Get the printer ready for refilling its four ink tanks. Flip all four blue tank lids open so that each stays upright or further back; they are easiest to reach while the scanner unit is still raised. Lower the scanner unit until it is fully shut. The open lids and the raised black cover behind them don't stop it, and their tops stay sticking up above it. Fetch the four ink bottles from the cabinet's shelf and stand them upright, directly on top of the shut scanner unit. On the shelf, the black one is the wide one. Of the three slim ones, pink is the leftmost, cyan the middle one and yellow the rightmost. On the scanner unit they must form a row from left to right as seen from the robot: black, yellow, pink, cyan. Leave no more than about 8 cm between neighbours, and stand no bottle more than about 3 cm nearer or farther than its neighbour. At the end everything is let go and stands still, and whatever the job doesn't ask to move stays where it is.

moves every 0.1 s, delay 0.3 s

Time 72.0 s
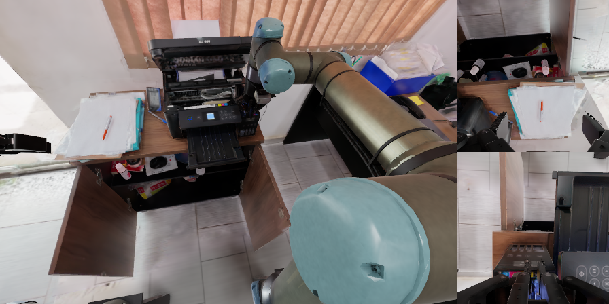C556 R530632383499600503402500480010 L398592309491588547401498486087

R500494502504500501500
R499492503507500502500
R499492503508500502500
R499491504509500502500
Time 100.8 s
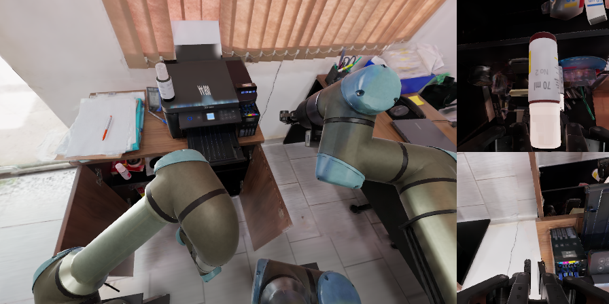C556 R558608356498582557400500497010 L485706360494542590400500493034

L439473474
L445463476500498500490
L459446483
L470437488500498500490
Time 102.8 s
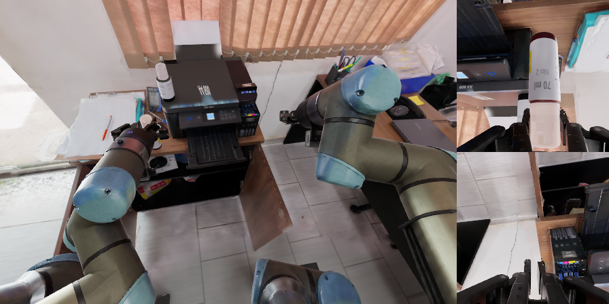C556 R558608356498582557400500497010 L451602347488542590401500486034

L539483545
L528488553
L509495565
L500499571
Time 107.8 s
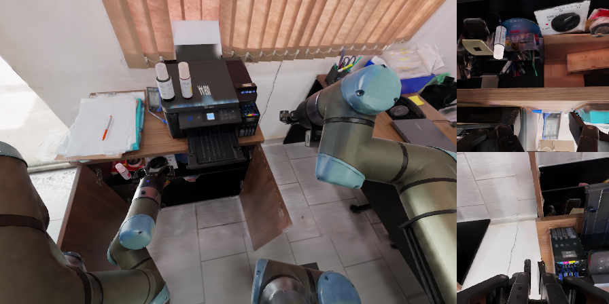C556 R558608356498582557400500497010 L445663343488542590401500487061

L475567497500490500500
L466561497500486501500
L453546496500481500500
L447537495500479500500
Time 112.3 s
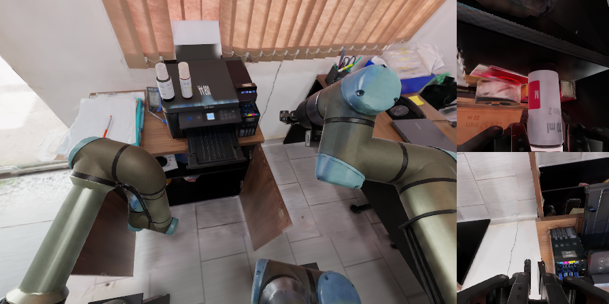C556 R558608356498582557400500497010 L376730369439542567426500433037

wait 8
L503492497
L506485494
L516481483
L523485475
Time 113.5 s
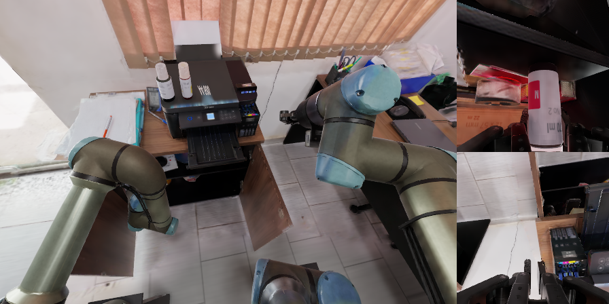C556 R558608356498582557400500497010 L376730369439542567426500433037

L537485463501501500490
L545484458501502500490
L556482460500507500490
L560482466500511500490
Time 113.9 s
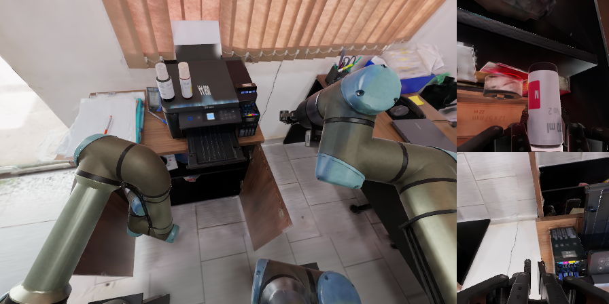C556 R558608356498582557400500497010 L382725362439542567426499433037

L564482478500517500490
L565483485501519499490
L564483492500522500490
L564483493500522500490
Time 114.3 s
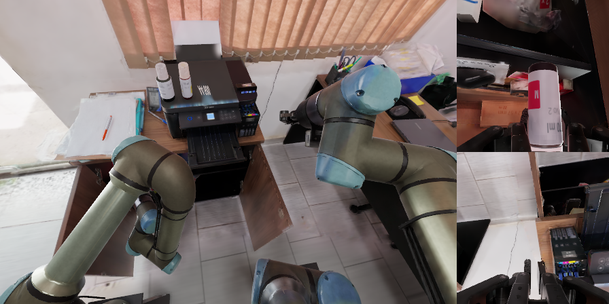C556 R558608356498582557400500497010 L402719348446542573419499441037

L560474495500521500490
L558467495500520500490
L548450496500517500490
L540441496500514500490
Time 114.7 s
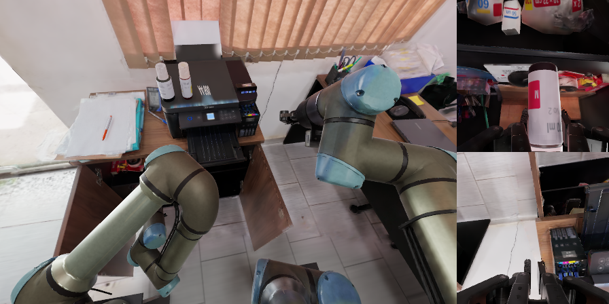C556 R558608356498582557400500497010 L426713345468542585407500464037

L523429498500508499490
L514427499501505499490
L505423500
L502424500
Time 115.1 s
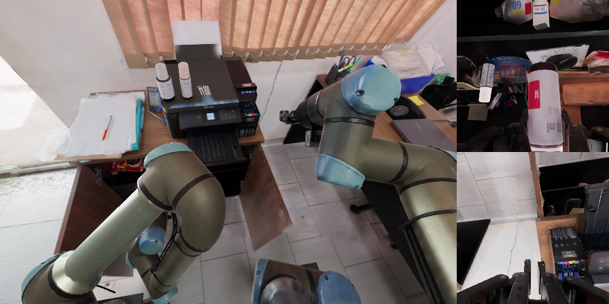C556 R558608356498582557400500497010 L442695343485543589401500484037

L500422500
L500423500
L499423500
L500423500
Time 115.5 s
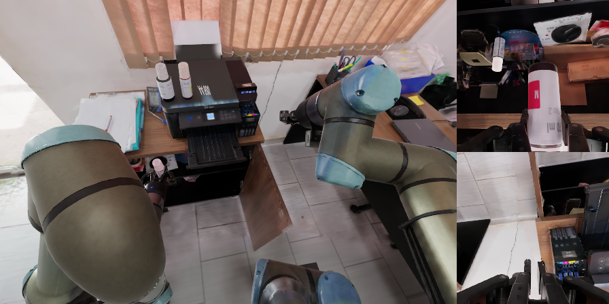C556 R558608356498582557400500497010 L445668343488542590401500487037

L503422502
L508423503
L520427508
L529431512
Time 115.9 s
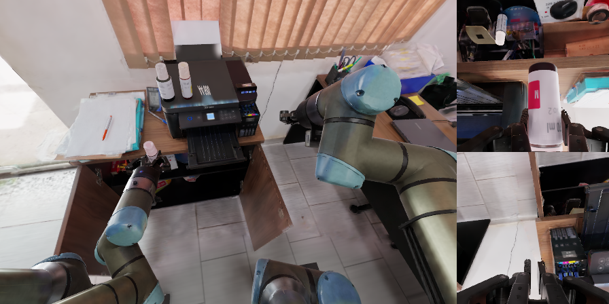C556 R558608356498582557400500497010 L445640343488542590401500487037

L543442519
L550450522
L560465526
L563472528
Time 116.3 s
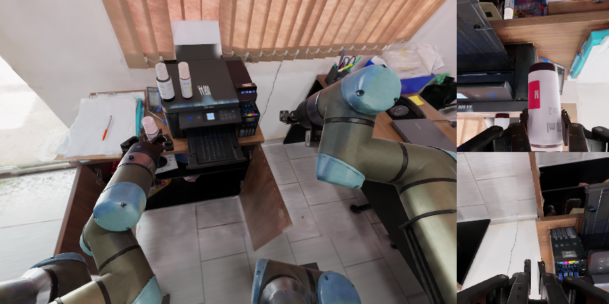C556 R558608356498582557400500497010 L453615346488542590401500487037

L564480532
L561482535
L547488544
L534491551
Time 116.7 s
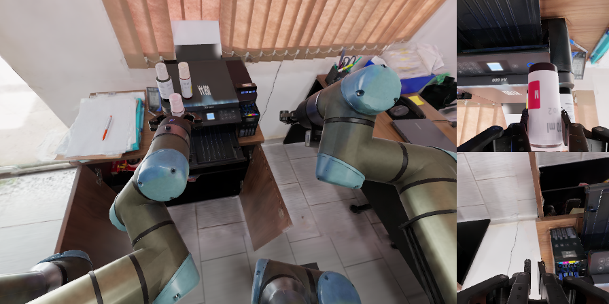C556 R558608356498582557400500497010 L474602356488542590401500487037

L513497563
L502500569
L493504568
L492504561
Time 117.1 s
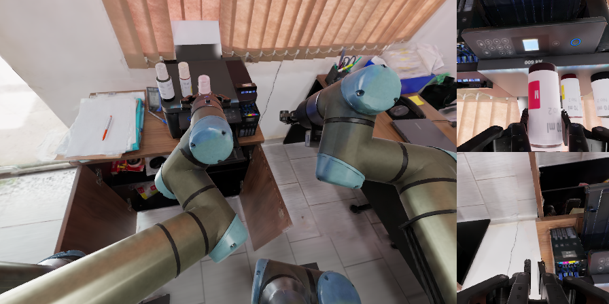C556 R558608356498582557400500497010 L490598373488542590401500487037

L493509544
L495514531
L497516514
L498515507
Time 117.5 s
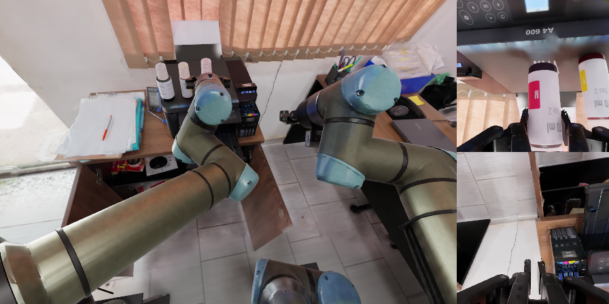C556 R558608356498582557400500497010 L489599396488542590401500487037

L499509501
L499505501
hold
hold
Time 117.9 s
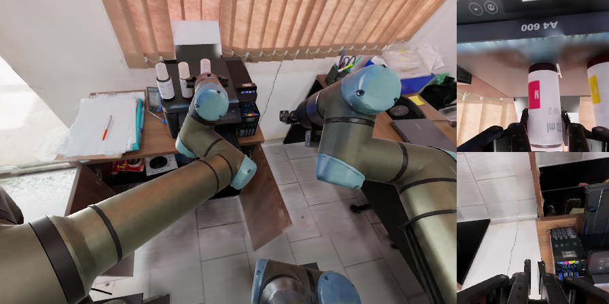C556 R558608356498582557400500497010 L488604402488542590401500487037

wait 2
L500500500500500501521
L500500500500500501521
L500500500500500500521
L501500499500500500516
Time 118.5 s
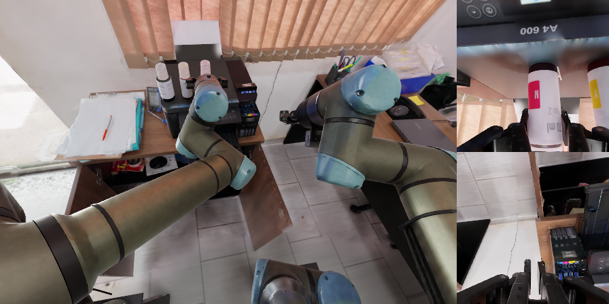C556 R558608356498582557400500497010 L488605402488542590401500487037

hold
hold
hold
hold
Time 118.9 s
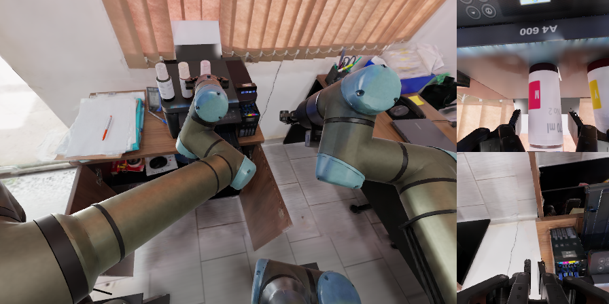C556 R558608356498582557400500497010 L488605402488542590401500487058

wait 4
L501498490
L502498481
L505496462
L507496450
L505496435
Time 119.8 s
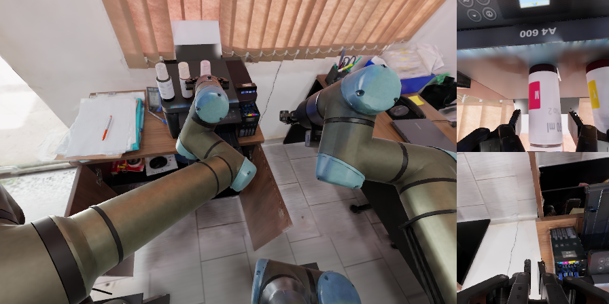C556 R558608356498582557400500497010 L488605400488542590401500487058

L502498431
L487502434
L476504441
L455509453
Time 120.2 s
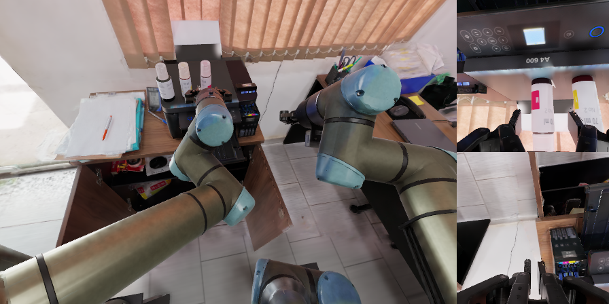C556 R558608356498582557400500497010 L490604381488542590401499487058

L445511460
L435518467500499499494
L435522468500499499494
L439534472500500500493
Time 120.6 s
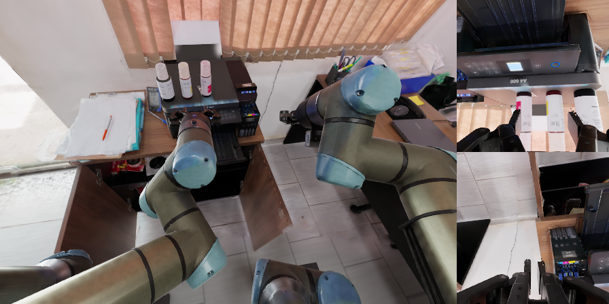C556 R558608356498582557400500497010 L480606360488542590401499487058

L445542474
L457557480
L466564484
L480572491
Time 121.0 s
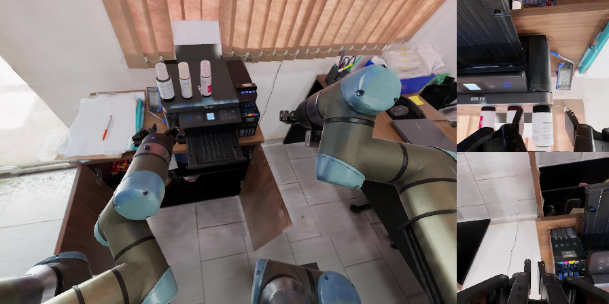C556 R558608356498582557400500497010 L457615349488542590401500487051

L487574495
L495577499
L497577500
L500577500
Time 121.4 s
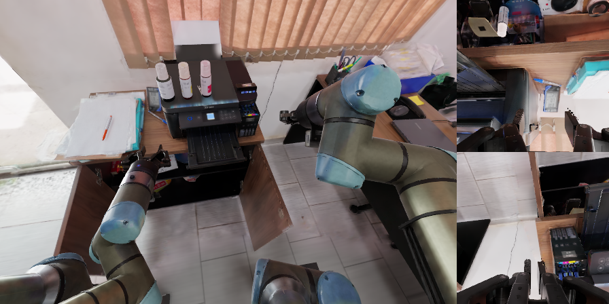C556 R558608356498582557400500497010 L446639343488542590401500487051

L499577500
L501577502499501500500
L504576505499502500500
L511572513500507500500
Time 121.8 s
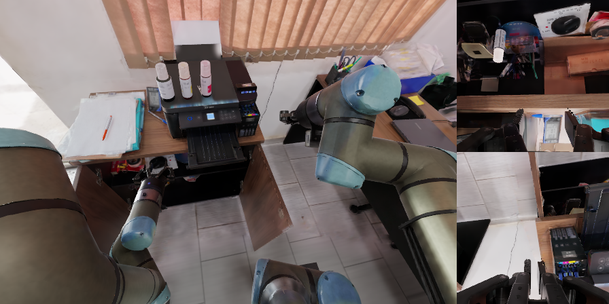C556 R558608356498582557400500497010 L445667343488542590401500487051

L516568520500510500500
L524557530500516500500
L529548535500519500500
L530533536500520500500
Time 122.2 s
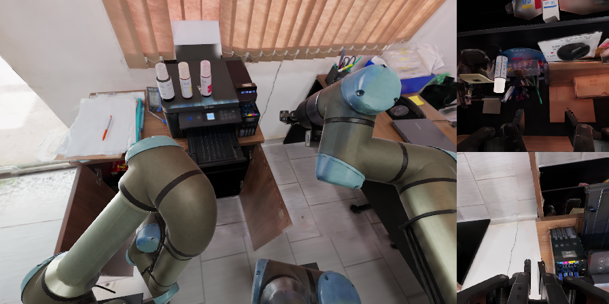C556 R558608356498582557400500497010 L448694346493542590400500492051

L528524533500518500500
L521514525500513500500
L515510518500510500500
L506505508500505500500
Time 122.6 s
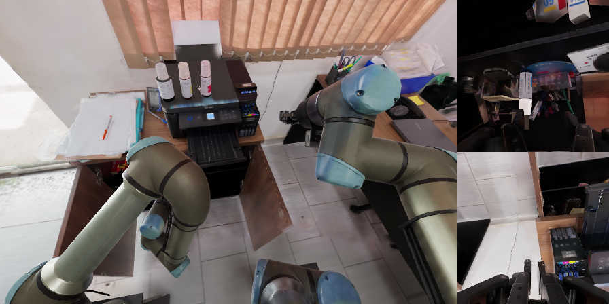C556 R558608356498582557400500497010 L458710358514542589401500516051

L501503504
hold
hold
hold
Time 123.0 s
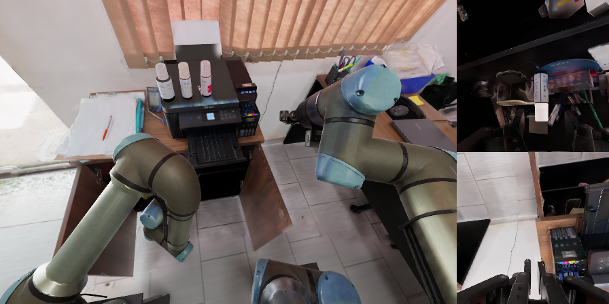C556 R558608356498582557400500497010 L463713364524542587404500527051

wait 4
L502503507
L505506515499500500500
L509512529498500501500
L511515537
L512515544498500501500
L512517544497500501500
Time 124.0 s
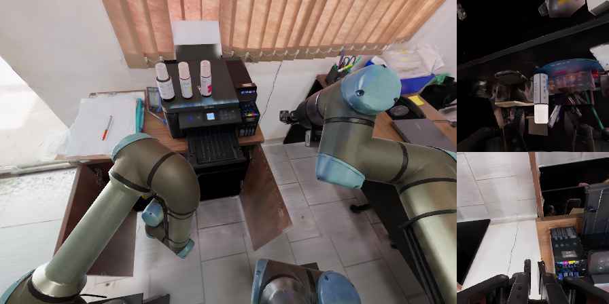C556 R558608356498582557400500497010 L464715367524543587404500527051

L512517542497500501500
L512516541
L510514536
L509513534499500501500
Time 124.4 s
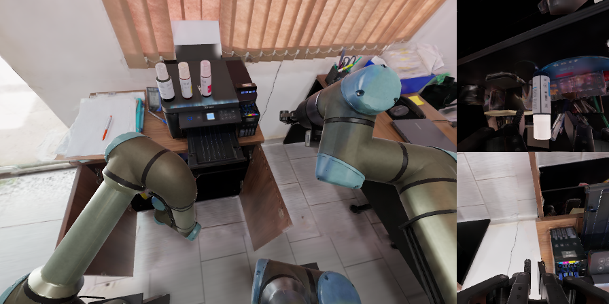C556 R558608356498582557400500497010 L468720383524546586404500527051

L508511529
L507510528
L506510525
L506509525
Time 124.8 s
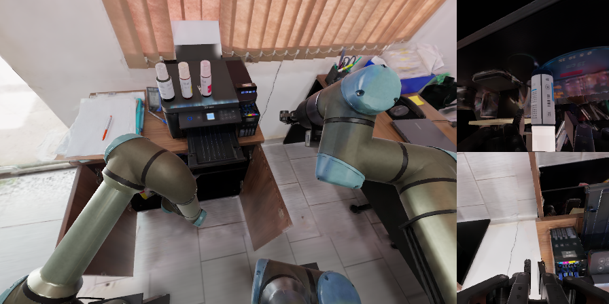C556 R558608356498582557400500497010 L472725396523547585404499527051

L506508521
L505507519
L503505511
L501502505
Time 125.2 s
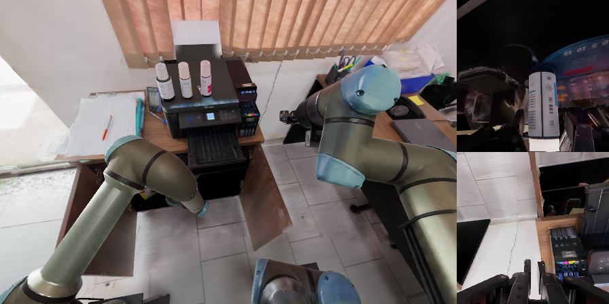C556 R558608356498582557400500497010 L475729406523547585404499527051

hold
hold
L500500499500500500460
L500500499500500500460
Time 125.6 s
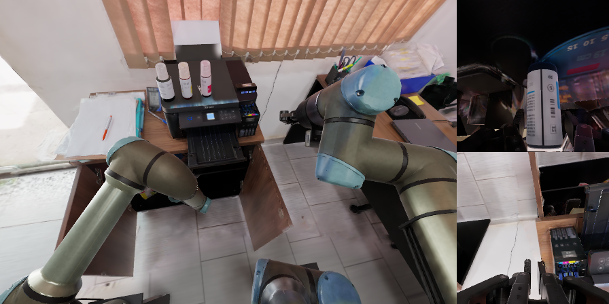C556 R558608356498582557400500497010 L476730409523547585404499527051

L500500500500500500460
L500500500500500500462
L500500500500500500462
L500500500500500500463
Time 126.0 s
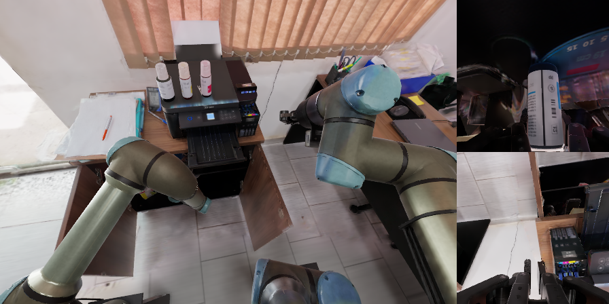C556 R558608356498582557400500497010 L476730409523547585404499527037

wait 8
L499493496
L498485492
L494483478
L492487467501500499490
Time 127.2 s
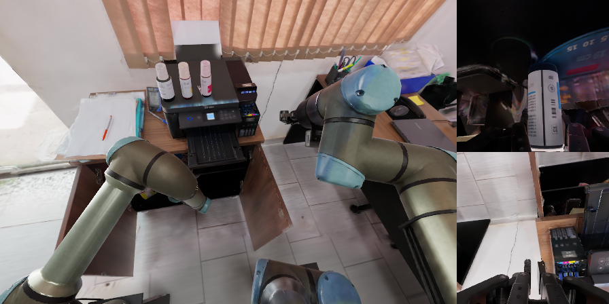C556 R558608356498582557400500497010 L475730409523547585404499527037

L487491449502500499490
L485490439
L482489430502499499490
L481488429502499499490
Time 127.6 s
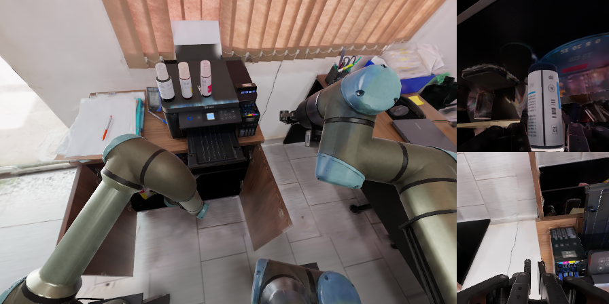C556 R558608356498582557400500497010 L473726400523547585404499527037

L478487430503496499490
L475487431502494499490
L469483439501487499490
L465480446501482500490
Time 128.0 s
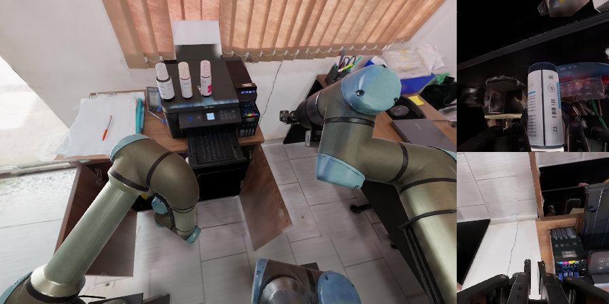C556 R558608356498582557400500497010 L466721376523544587403500526037

L465468456500478500490
L467459462500479500490
L474442473500483499490
L481435480501488500490
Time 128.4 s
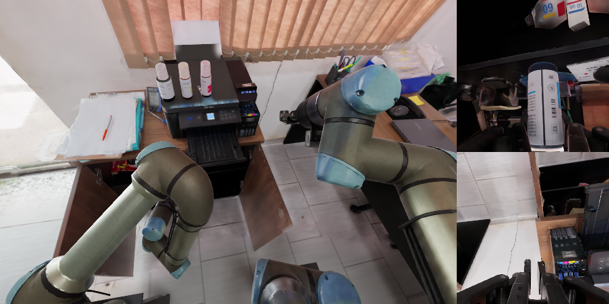C556 R558608356498582557400500497010 L455715354508543590400500508037

L490426490501493500490
L495424494500497500490
L499422499
L500423499
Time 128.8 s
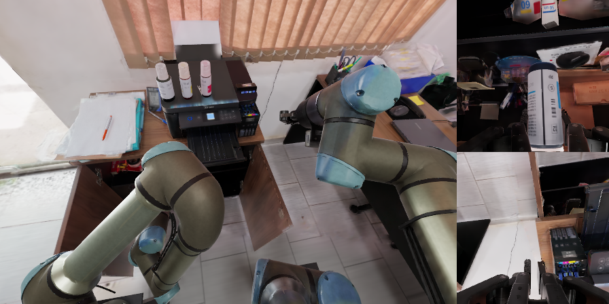C556 R558608356498582557400500497010 L445694344489543590401500488037

L500423500
L499422499
L499422500
L500422500
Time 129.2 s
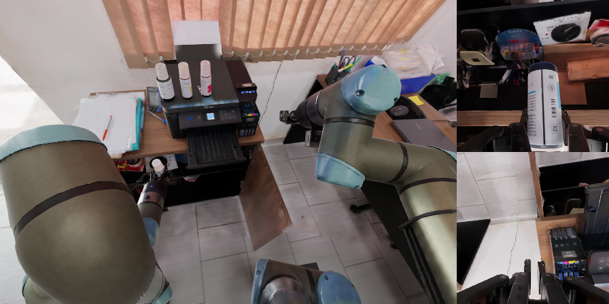C556 R558608356498582557400500497010 L445666343488543590401500487037

L506423503
L511424504
L525430510
L535435513
